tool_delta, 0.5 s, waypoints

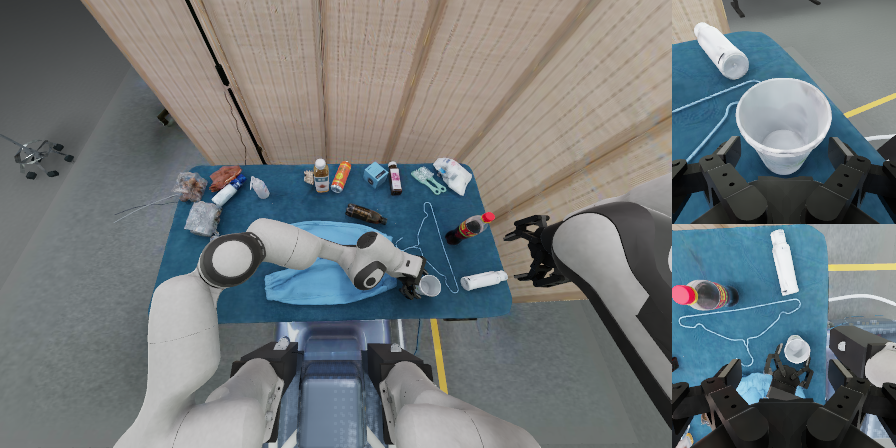R 431 488 116, -2 100 -1, -4 -1 -100, 85. L 329 805 84, 71 62 -34, -43 0 -90, 85. Camera 853, 1 93 38, 100 -1 0

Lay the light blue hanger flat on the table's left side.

L495502473499500500500
